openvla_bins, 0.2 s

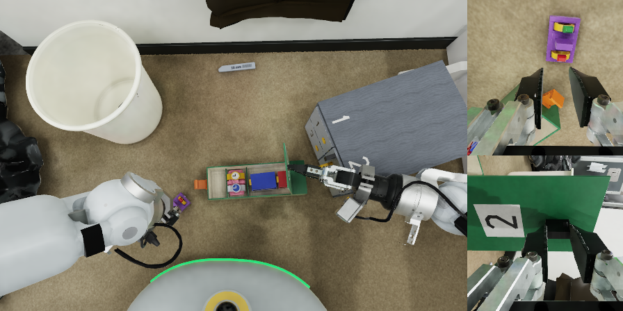R 125 25 618, -94 -24 25, -21 -18 -96, 22. L -147 125 755, 11 13 99, -74 -65 17, 27. Camera 860, -7 -19 -98

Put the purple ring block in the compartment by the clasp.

128 128 128 128 128 128 22 122 131 131 119 127 138 72
